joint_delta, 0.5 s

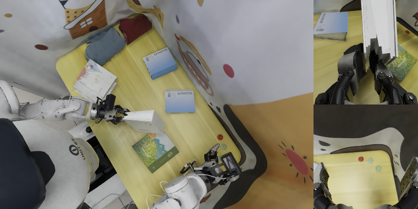R joints -69 -64 88 -121 -73 18 69, 530 -308 302, 88 -7 -47, -8 -100 0, 120. L joints 118 -74 -71 -113 78 -19 7, 296 52 138, 75 -65 -12, -61 -75 26, 6. Camera 348 -95 1086, 9 13 -99, 84 -54 0

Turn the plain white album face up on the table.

L644511476475409465551494
